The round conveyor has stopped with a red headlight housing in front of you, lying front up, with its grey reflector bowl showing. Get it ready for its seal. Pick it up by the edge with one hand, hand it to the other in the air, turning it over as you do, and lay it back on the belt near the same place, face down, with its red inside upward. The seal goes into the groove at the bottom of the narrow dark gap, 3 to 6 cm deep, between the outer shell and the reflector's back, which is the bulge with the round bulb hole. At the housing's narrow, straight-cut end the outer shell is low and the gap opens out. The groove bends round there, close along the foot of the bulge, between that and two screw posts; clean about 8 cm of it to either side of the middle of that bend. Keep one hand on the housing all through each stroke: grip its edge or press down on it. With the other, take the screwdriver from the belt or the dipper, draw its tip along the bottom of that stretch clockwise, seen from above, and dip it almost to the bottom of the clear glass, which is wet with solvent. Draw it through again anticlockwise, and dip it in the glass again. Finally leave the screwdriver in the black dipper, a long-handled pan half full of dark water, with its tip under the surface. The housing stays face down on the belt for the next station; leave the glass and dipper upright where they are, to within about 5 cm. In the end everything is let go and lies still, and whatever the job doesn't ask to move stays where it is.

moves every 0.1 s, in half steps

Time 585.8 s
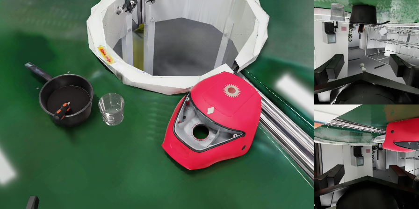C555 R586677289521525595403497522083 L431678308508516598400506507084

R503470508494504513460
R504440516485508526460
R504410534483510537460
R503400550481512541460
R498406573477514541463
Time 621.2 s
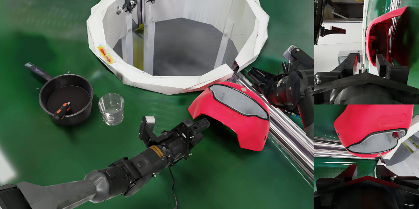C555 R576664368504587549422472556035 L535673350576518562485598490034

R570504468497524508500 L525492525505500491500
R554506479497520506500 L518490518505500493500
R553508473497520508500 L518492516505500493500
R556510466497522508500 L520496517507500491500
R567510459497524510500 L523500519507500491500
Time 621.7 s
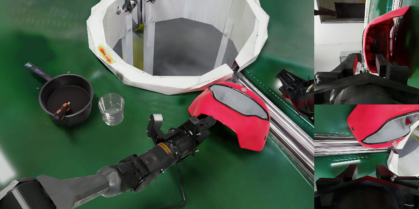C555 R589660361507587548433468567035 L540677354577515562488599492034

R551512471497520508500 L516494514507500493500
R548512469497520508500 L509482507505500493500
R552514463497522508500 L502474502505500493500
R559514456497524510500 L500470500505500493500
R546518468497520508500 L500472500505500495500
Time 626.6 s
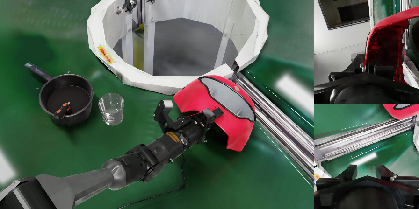C555 R611659342513588546461462584035 L543667357576511564473595515004

L492416499620502567497
L496428499627502576497
L496430499627500578497
L498428498629500578497
L498426498631500577497
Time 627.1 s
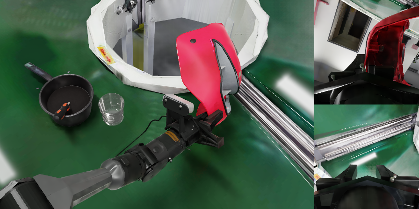C555 R611659342513588546461462584035 L543667358576511564436528571004

L498426498629502576497
L498426498629502576497
L499426496629502576497
L499428496629500576497
L498428498629500576497
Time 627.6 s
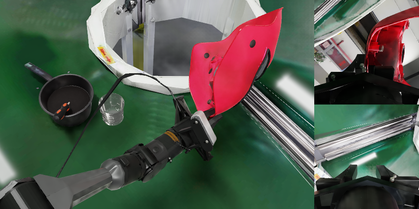C555 R611659342513588546461462584035 L543667358577510563459431560004

L498428498629500574497
L498428498627500572497
L482454504587500545497
L467480510547498520497
L457500514518496502497
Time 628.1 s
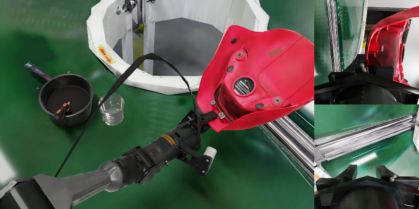C555 R611659342513588546461462584035 L540672357577514562510401510004

L464482517509496489497
R477500509500492500500 L464480517508496485497
R452502518500484498500 L461484513508496485497
R433502525500478498500 L457496512507496489497
R440502522498480498500 L465488513506496487497
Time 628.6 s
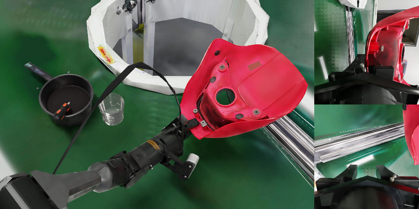C555 R605659344510588547454462581035 L531683358574521564519402510004

R438504520498480498500 L465492511504496487497
R428504524498476500500 L461496507505498489497
R419504525498474500500 L454504506505498491497
R434502521498478500500 L467492506504496487497
R432502519498478498500 L473488506504496485497
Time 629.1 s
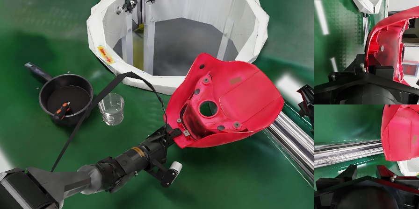C555 R592659348503588547443463573035 L522693357571529564528405512004

R424504518498476498500 L473486506504496485497
R418506517498476498500 L473488506504496485497
R435504513498482498500 L479482507504496483497
R447506513498488500500 L491468509506498481497
R453506514498492500500 L502458512505498479497
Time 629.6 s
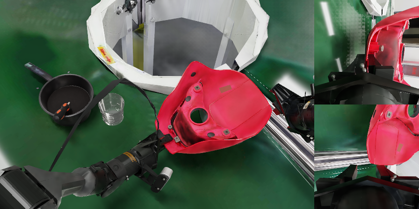C555 R579661351498589546433465566035 L516698356570533563532406513004

R457508514500494500500 L508452511505498477497
R463506513 L508452511505496477497
R469504512500496498500 L508452511505496477497
R475504511 L506454511505496477497
R479504511 L506456511505496479497
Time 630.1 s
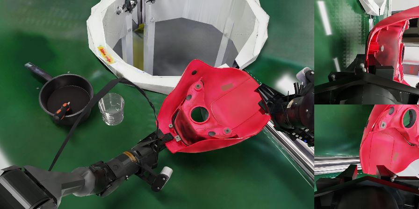C555 R573663352496589545431465564035 L517697356571530563528405512004

R481500509502498500500 L503464510504496483497
R481500509 L501474508503498490497
R481500509 L501484506501498494497
R485500506 L501492504
R491500505
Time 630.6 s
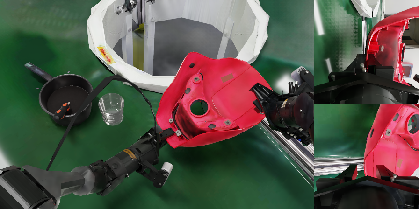C555 R570663353496589546431464563035 L517693358572524565522403512004

R497500504
R497500504
R499498504
R499498504
R498498502
R498496502
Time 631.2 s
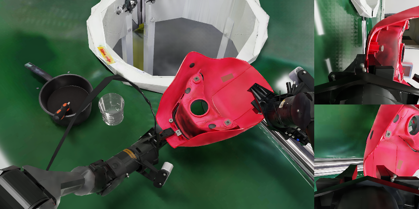C555 R570664353496589545431465563035 L518693358572524565522403512004

R498496502
hold
hold
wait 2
R499522508500498502500
R500540516503498504500
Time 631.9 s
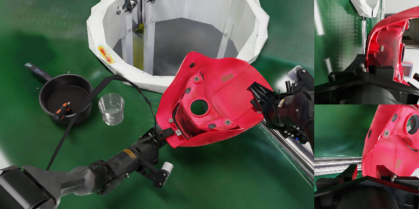C555 R569664355496588547431464562035 L518693358572524565522403512004

R500540514
R502542512
R502538512501498504500
R502536512
R503526506
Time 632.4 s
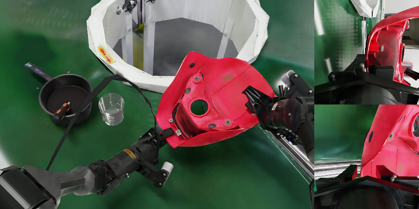C555 R569671358494588548430462561035 L518693358572524565522403512004

R503522504
R503520504
R503522504
R503522504
R502518502
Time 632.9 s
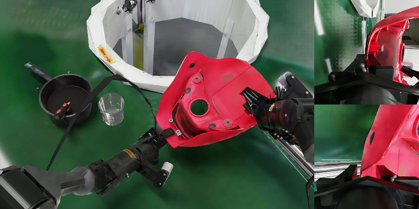C555 R569675360494588548430462561035 L518693358572524565522403512004

R502512498
R501508496
R501506494498500502465
R501506494498500502465
R501506494498500502479
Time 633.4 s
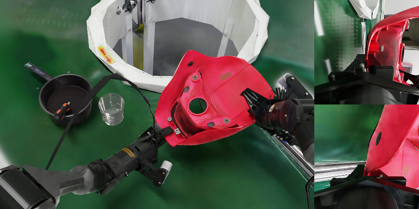C555 R569676360494588547431462561006 L517693359571524566522403512004

R497502496498500502494 L503502496
R497500496500500502494 L503502496
R497500496500500502494 L504500497
R497494496 L504500497
R499488494
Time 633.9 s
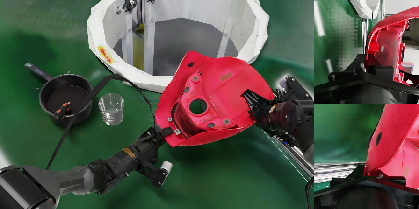C555 R570676359494588547431462561006 L517693358571525566523403512004

R499488494
R499488494
R497488496
R497488496
R497488496
R496490499
R496492499
R496494501
R496494501 L498504500
R498496500 L498504500
R498496500 L498504500
L498504500
L498504500
L498504500
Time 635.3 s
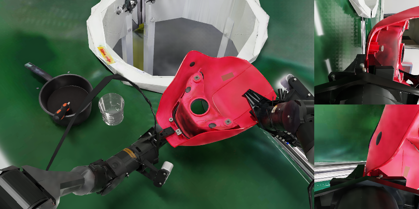C555 R570675359494588547430462561006 L518692358572524565522403511004

L498504500
L498504500
L498504500
L498504500
L498504500
L498504500
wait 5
L498502500500500500531
L498502500500500500531
L498508500501500504521
R505496507 L496524499497500510500
R505496507 L496526497498500512500
